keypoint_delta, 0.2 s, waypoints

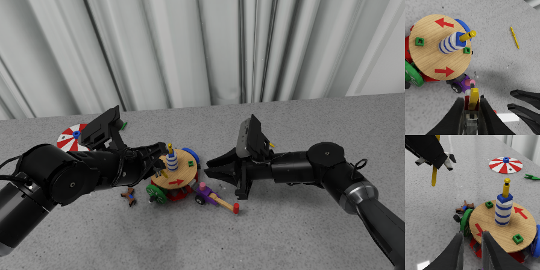R 21 492 343, -90 39 18, 22 7 97, 15. L -93 453 322, 41 74 54, 82 -56 14, 11. Camera 654, 0 75 66, 100 0 0

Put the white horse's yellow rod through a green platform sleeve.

R512509512506512507510507515 L510520523430519521444497522
